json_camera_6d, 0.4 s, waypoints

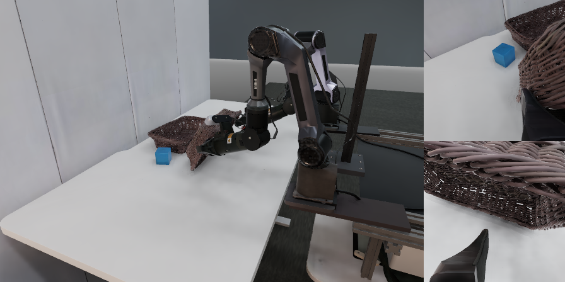R 104 -47 1134, -88 38 29, 6 -50 86, 99. L -26 26 925, -67 16 72, 72 -10 69, 15. Camera 505, -1 -92 -40
{"right": {"position": [0.104, -0.047, 1.134], "rotation": [-0.473, -0.778, -0.413, 0.064, -0.498, 0.865], "gripper": 0.099}, "left": {"position": [-0.026, 0.026, 0.925], "rotation": [-0.179, -0.983, 0.047, 0.716, -0.098, 0.691], "gripper": 0.015}}

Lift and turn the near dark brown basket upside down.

{"right": {"position": [0.100, -0.077, 1.146], "rotation": [-0.409, -0.720, -0.561, 0.068, -0.637, 0.768], "gripper": 0.099}, "left": {"position": [-0.024, 0.029, 0.925], "rotation": [-0.182, -0.981, 0.059, 0.719, -0.092, 0.688], "gripper": 0.000}}
